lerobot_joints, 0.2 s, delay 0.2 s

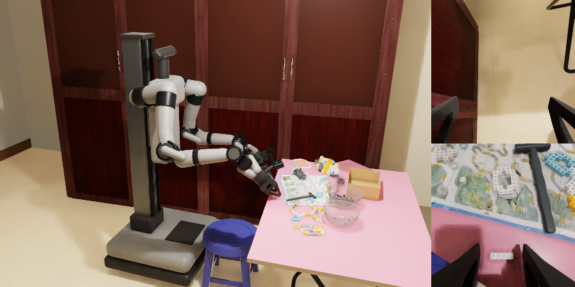R joints -12 26 -9 -100 8 49 -32, 638 -188 22, 60 38 -70, 54 -84 0, 42. L joints 21 16 4 -117 -3 45 -2, 518 279 -88, 73 14 -67, 1 -98 -20, 89. Torso joints 400. Base. Camera 938 -1772 820, -32 88 -34, 94 34 0
{"right_j1.pos": -12.4, "right_j2.pos": 26.0, "right_j3.pos": -8.6, "right_j4.pos": -99.5, "right_j5.pos": 7.5, "right_j6.pos": 49.3, "right_j7.pos": -31.6, "right_grip.pos": 46, "left_j1.pos": 21.2, "left_j2.pos": 15.7, "left_j3.pos": 3.5, "left_j4.pos": -117.1, "left_j5.pos": -2.6, "left_j6.pos": 45.2, "left_j7.pos": -1.6, "left_grip.pos": 99, "t1.pos": 400.0, "forward.pos": 0.0, "left.pos": 0.0, "turn_left.pos": 0.0}

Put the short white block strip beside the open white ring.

{"right_j1.pos": -12.1, "right_j2.pos": 26.0, "right_j3.pos": -8.6, "right_j4.pos": -98.2, "right_j5.pos": 7.0, "right_j6.pos": 48.0, "right_j7.pos": -31.6, "right_grip.pos": 47, "left_j1.pos": 21.2, "left_j2.pos": 15.7, "left_j3.pos": 3.5, "left_j4.pos": -117.1, "left_j5.pos": -2.6, "left_j6.pos": 45.2, "left_j7.pos": -1.6, "left_grip.pos": 99, "t1.pos": 400.0, "forward.pos": 0.0, "left.pos": 0.0, "turn_left.pos": 0.0}
